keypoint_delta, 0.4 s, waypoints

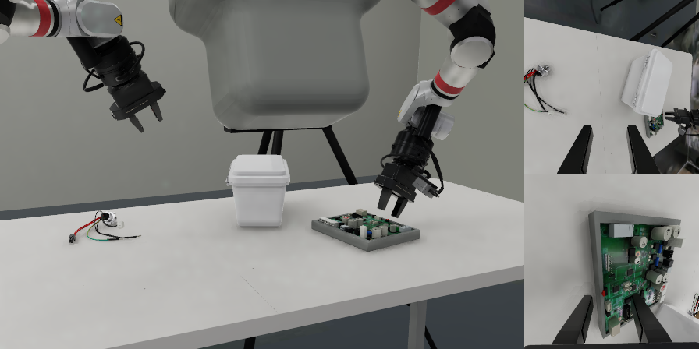R 300 332 1211, -41 88 -26, -73 -48 -48, 45. L -253 123 1185, 28 80 54, 82 -49 31, 39. Camera 382, 0 20 98, 100 0 0

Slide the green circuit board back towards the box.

R487517492498497497504501501 L500500500503498501496502499
